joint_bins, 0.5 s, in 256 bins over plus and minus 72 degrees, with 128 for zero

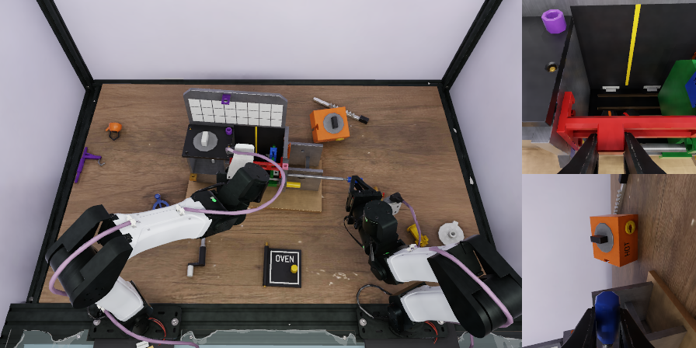R joints 24 77 6 55 19 98, 316 -217 112, 96 9 -25, -25 1 -97, 13. L joints -51 89 50 -1 -37 -28, 333 64 145, 86 -8 -51, -9 -100 1, 16. Camera -178 25 979, 51 -1 -86, 0 -100 1

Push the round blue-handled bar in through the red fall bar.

134 132 130 129 135 130 0 128 128 128 128 128 128 0
